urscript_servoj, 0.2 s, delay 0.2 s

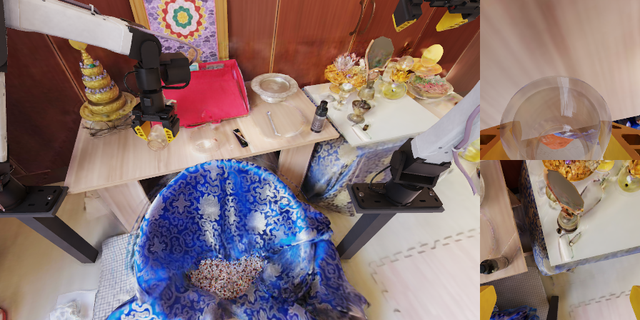R joints -12 78 98 -83 -6 -12, 281 -507 306, 47 1 -88, 2 -100 0, 94. L joints -57 120 93 -72 10 -50, 171 145 54, -23 4 -97, -12 -99 -1, 54. Camera -315 -68 500, 67 -2 -75, -2 -100 1
servoj([-0.2130, 1.3539, 1.7042, -1.4446, -0.1033, -0.2025]) # right
rq_move(0) # right
servoj([-1.0012, 2.1002, 1.6197, -1.2531, 0.1798, -0.8644]) # left
rq_move(108) # left

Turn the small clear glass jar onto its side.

servoj([-0.9988, 2.1441, 1.5748, -1.1955, 0.2050, -0.8435]) # left
rq_move(123) # left
